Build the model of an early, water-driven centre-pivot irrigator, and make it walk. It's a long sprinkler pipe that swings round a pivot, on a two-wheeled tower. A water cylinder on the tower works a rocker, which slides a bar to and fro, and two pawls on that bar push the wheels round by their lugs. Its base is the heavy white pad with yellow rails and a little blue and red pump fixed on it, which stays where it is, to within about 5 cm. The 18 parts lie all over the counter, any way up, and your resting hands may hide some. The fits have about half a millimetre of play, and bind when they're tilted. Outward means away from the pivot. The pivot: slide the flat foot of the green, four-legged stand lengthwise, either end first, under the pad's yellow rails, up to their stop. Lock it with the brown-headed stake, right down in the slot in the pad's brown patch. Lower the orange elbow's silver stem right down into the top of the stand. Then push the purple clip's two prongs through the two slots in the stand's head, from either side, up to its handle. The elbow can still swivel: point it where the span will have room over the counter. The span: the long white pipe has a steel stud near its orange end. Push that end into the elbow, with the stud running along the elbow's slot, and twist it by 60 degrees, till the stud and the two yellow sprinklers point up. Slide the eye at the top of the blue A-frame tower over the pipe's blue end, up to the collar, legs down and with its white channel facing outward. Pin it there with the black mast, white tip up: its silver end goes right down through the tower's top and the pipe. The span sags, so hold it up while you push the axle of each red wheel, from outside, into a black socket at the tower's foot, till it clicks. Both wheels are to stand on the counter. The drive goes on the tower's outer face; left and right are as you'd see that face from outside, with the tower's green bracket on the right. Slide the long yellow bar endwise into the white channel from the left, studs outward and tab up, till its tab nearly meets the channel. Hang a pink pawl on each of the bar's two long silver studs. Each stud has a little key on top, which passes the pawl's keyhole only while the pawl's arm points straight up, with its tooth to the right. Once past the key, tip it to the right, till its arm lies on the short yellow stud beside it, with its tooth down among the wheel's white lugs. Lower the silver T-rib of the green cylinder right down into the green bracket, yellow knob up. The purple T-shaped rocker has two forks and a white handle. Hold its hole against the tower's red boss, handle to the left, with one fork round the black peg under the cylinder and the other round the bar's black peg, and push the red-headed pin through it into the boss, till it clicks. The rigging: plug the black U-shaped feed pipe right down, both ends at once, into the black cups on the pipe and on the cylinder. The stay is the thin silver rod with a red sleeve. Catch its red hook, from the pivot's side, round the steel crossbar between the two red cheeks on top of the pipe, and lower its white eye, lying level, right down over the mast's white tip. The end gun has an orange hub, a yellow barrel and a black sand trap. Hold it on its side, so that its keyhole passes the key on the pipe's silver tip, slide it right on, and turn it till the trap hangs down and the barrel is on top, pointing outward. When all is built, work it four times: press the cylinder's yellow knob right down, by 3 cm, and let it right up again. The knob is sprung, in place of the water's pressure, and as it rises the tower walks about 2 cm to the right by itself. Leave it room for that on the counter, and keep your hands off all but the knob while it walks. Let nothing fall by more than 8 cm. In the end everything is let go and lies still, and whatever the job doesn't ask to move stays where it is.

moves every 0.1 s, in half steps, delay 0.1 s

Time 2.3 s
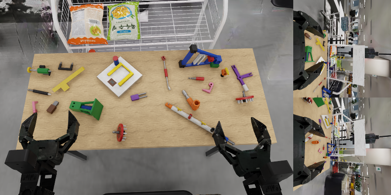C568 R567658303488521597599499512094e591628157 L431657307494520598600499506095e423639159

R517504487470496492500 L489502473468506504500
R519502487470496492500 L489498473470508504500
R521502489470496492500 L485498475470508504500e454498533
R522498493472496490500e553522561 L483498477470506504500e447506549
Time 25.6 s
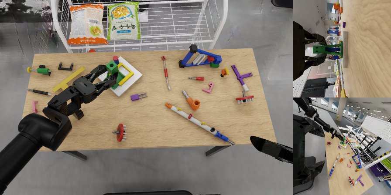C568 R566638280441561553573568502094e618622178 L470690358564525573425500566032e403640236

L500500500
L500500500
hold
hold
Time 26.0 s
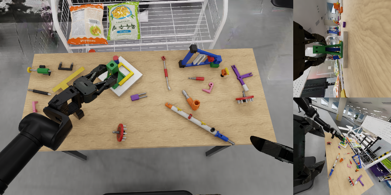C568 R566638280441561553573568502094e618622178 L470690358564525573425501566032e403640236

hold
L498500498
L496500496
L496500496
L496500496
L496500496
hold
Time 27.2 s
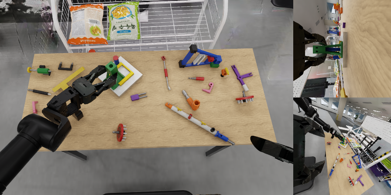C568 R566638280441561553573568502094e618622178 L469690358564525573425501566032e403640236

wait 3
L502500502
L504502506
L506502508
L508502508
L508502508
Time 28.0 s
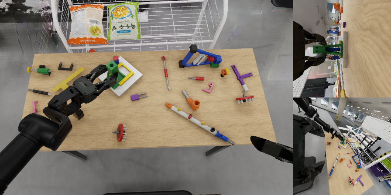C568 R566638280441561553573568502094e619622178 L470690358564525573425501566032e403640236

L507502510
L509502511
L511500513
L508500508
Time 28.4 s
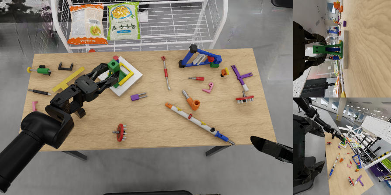C568 R566638280441561553573568502094e619622178 L472690360564525573425501566032e405640238

L508500508
L509502511
L509500511
L508500508
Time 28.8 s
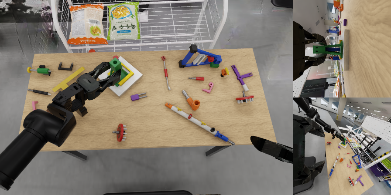C568 R566638280441561553573568502094e619622178 L473690362564525573425501566032e406641239

L508500508
L500500500
L500500500
hold
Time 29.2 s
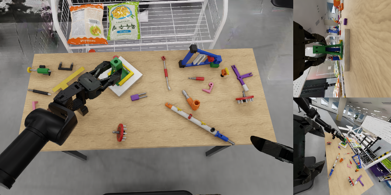C568 R566638280441561553573568502094e619622178 L474690362564525573425501566032e407641240

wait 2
L504500504
L506500506
L506500506
L506500506
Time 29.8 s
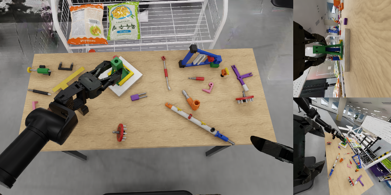C568 R566638280441561553573568502094e619622178 L474690363564525573425501566032e407641240

L506500506
L504500504
L500500500
hold
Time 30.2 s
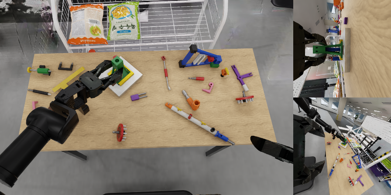C568 R566638280441561553573568502094e619622178 L475690363564525573425501566032e408641241

L500500498
hold
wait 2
L500500500500500500523
L500500500500500500523
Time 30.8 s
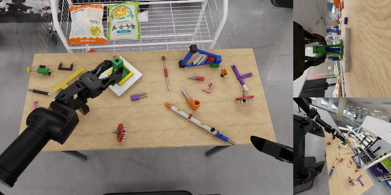C568 R566638280441561553573568502094e619622178 L475690363564525573425501566033e408641241

L500500500500500500520
L498502500500500500509
hold
L498504500
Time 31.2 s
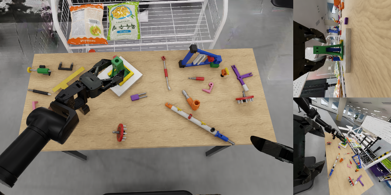C568 R566638280441561553573568502094e619622178 L475689363564525573425501566054e407641240

L496504500
L496504500
L489500489
L479496479
L468490468498500502500
L464484460496498502500
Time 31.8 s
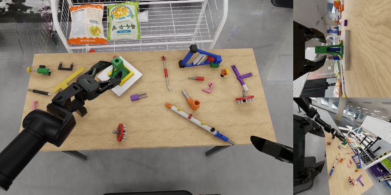C568 R566638280441561553573568502094e619622178 L472689360564526573425501566054e404639238

L452492457490496507500
L451498453483496511500
L452496461483496511500
L451510473483496511486
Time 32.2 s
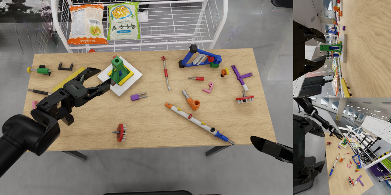C568 R566638280441561553573568502094e619622178 L463688352560534572423502563054e395633231

L443526483483494513486
L437532486483494513490
L462518492490496507500
L459510484490496507500
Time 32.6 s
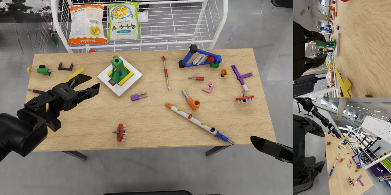C568 R566638280441561553573568502094e619622178 L452693347554548569420503560042e389627229

L446510471483494511500
L434510468483494513500
L461504480490498507500
L459504478487496509500
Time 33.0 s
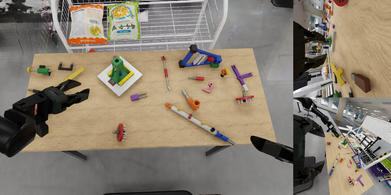C568 R566638280441561553573568502094e619622178 L441695342548559565418504557041e385621227

L448502467483494511500
L436498464483494513500
L459498478489496509500
L461492478489496509500
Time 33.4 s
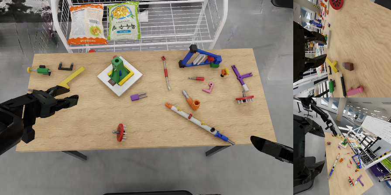C568 R566638280441561553573568502094e619622178 L430696335541570559415504553041e381613224

L450490465485496509500
L438486464485494513500
L461492476489496509500
L463484476490496507500
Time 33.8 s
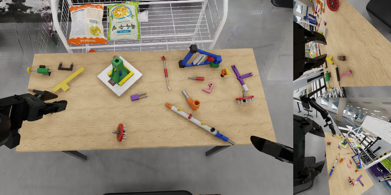C568 R566638280441561553573568502094e619622178 L420695328533578553413503550041e378607222

L450480463483494511500
L440474465483494513500
L465482478490498507500
L465500482487496509500
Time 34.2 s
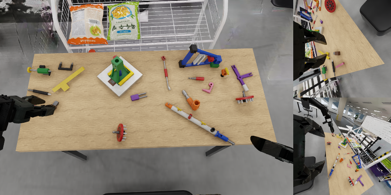C568 R566638280441561553573568502094e619622178 L411692321526585545412503547041e377602221

L461514478483494511500
L461512484487494511500
L472506490492496508500
L490514501494498504500
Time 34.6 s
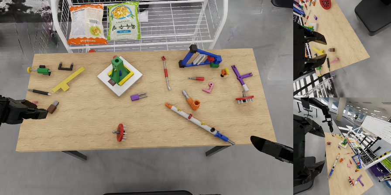C568 R566638280441561553573568502094e619622178 L404693317518591537410501544041e377602223

L500522506
L504522504496498502500
L500518504
L502514506
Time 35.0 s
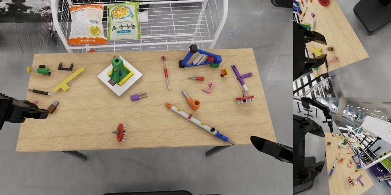C568 R566638280441561553573568502094e619622178 L404697318517592535410500543041e379605225

L498516504498498502500
L500516504
L500516504496498502500
L498510502
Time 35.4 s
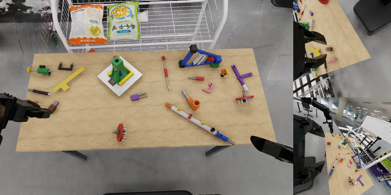C568 R566638280441561553573568502094e619622178 L404699319516593534409500542041e380607227

hold
L496502498
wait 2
L500520504
L502540508
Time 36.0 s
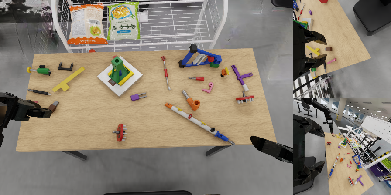C568 R566638280441561553573568502094e619622178 L404701320515593533409500542041e381609229

L508542508
L506536506500498500500
L504526508
L504524506
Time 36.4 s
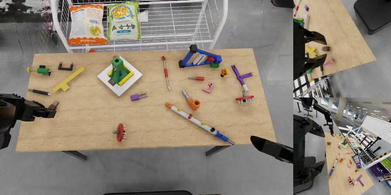C568 R566638280441561553573568502094e619622178 L405708322515593533409500541041e383613231

L502514504500500498460
L502504500500500498460
L498500500500500500470
L498500498500500500480
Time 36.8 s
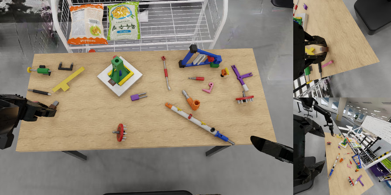C568 R566638280441561553573568502094e619622178 L405711322515593533409500541022e383614231

L498500498500500500480
L500500500500500500480
L500492500
L500484500
L500468502
L500456504
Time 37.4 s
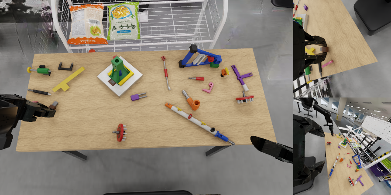C568 R566638280441561553573568502094e619622178 L405709322515593533409501541022e383614231

L500470504
L500488504
hold
hold
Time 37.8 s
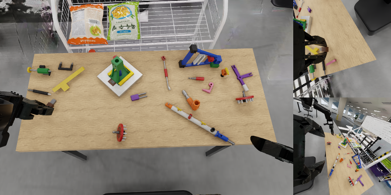C568 R566638280441561553573568502094e619622178 L405704322515593533409500541022e382612231

hold
L500478500494490494490
L500458500491482487490
L499452512491476483490
L503460510489472481490
L513468515487470479490
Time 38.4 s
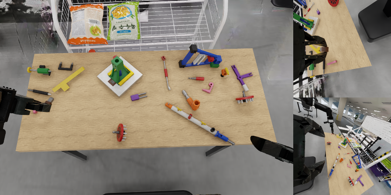C568 R566638280441561553573568502094e619622178 L406697321520594528405512528022e383611234

L519472519487470479490
L525478521487470479490
L527482522487470479490
L529486520487470479490e514496531
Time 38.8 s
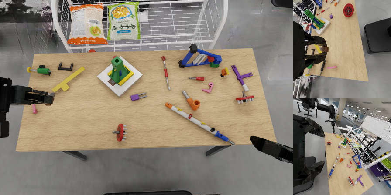C568 R566638280441561553573568502094e619622178 L412692324529593524404529505022e387614240

L527488520485470479490e511492527
L519496517485470481490
L529496518485470479490
L529498518485470479490
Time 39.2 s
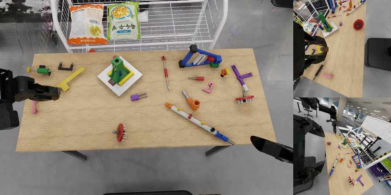C568 R566638280441561553573568502094e619622178 L419689328539589522412543481022e390614245

L531498518485470479490
L529498516485470481490
L531502514485472481490
L533502514485472479490
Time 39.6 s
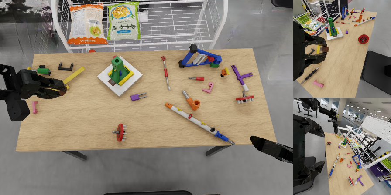C568 R566638280441561553573568502094e619622178 L425687332548585523426553458022e392617247

L533502514483472479490
L535500514485472479490
L537500514485472479490e495510484
L535498512485474481490e495508484
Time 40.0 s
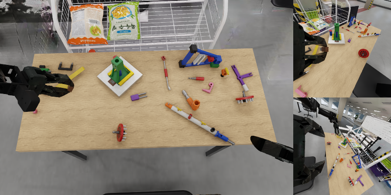C568 R566638280441561553573568502094e619622178 L433686336556579525447558438022e393621245

L531500512485474481490
L535498512485472479490
L535496516485472479490
L537496514487474479490
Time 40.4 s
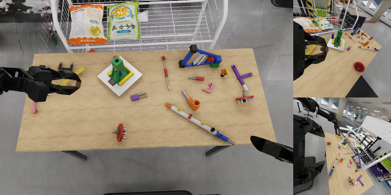C568 R566638280441561553573568502094e619622178 L440685340562573529471556422022e392623241

L537496516487472479490
L539496514485472479490
L537494514485474479490
L539494516487474479490
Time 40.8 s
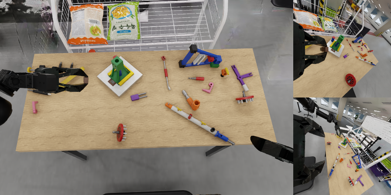C568 R566638280441561553573568502094e619622178 L446684343566566536497549413022e392626238

L539496518487472479490
L539496516487472479490
L539496514487472479490
L539498514487474479490
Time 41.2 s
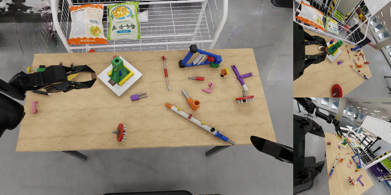C568 R566638280441561553573568502094e619622178 L453683347567560544523539411022e394629236

L539498516485474479490
L537500518485472477490
L539500516487472477490
L533512514487472479490
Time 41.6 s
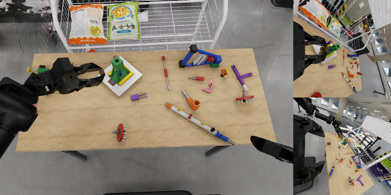C568 R566638280441561553573568502094e619622178 L461683351566554552547524415022e397634235

L531516514487472479490
L520528507485474479490
L510530503487476481490e531536484
L500524502491482487490e523528485
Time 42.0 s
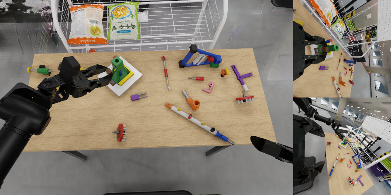C568 R566638280441561553573568502094e619622178 L466686354563550559564509423022e402639234

L500518500496490494490
L498516502498494496490
L500520500496496496490
L500516500498496496490
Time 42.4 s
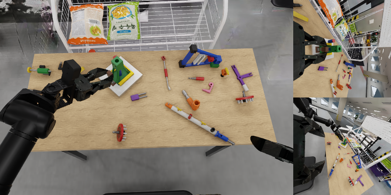C568 R566638280441561553573568502094e619622178 L466691354561549562571502429022e405643232

L500514502498496496490
L500518500496496498490
L500514502498496498490
L500508500
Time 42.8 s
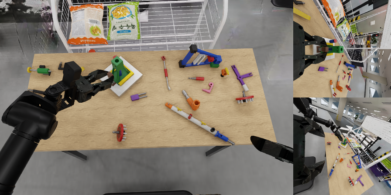C568 R566638280441561553573568502094e619622178 L466694354560549563572499431022e407645232

hold
hold
hold
L500504500
L498506500496500500490
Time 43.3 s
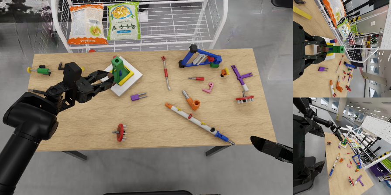C568 R566638280441561553573568502094e619622178 L466695354560549563573499432022e407645232

L500508500
L502506500
L504510498
L502510498
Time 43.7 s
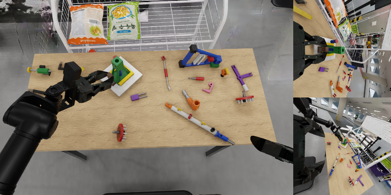C568 R566638280441561553573568502094e619622178 L466696354560550563573498432022e407645232

L502512498
L502510498
L504510496
L502512498
